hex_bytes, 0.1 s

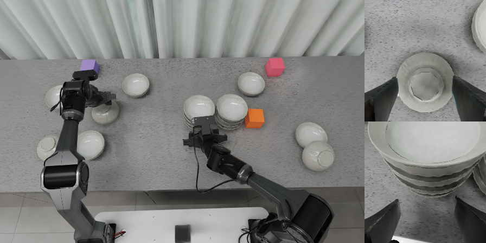R 73 788 342, -14 71 69, 99 3 17, 66. L -324 765 466, -5 91 40, 99 0 12, 67. Camera 850, 0 90 44, 100 0 0

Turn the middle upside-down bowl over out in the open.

7B484B7A48037609985627D88028538097D3804524
